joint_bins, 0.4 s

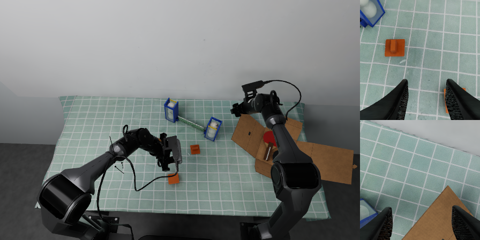R joints 2 108 -91 7 49 -18, 481 -260 171, 44 10 -89, 31 -95 4, 60. L joints -29 98 -63 -41 46 77, 270 18 141, 8 -57 -82, -99 -14 0, 39. Camera -7 -4 911, 50 1 -87, 3 -100 0

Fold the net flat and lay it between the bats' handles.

144 135 108 130 132 115 153 128 128 128 128 128 128 103
